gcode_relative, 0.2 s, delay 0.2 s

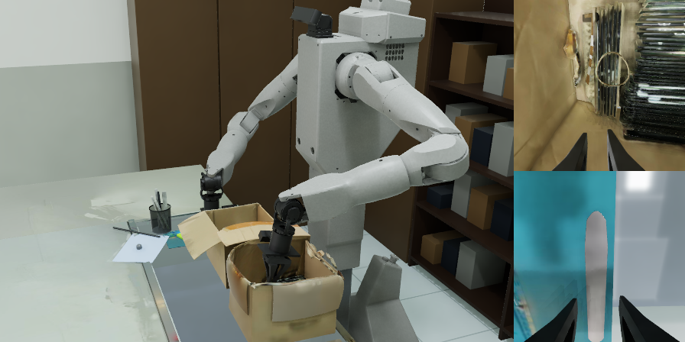R 470 -92 27, 0 1 -100, 3 100 1, 33. L 471 504 167, 21 -1 -98, -98 1 -21, 16. Camera 988 1747 974, -33 -88 -34, -93 36 0

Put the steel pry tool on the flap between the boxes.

T1 G91 G1 X1.0 Y-2.6 Z-3.3 A0.0 B0.0 C0.0 S34.5
T2 G91 G1 X0.0 Y0.0 Z0.0 A0.0 B0.0 C0.0 S16.3
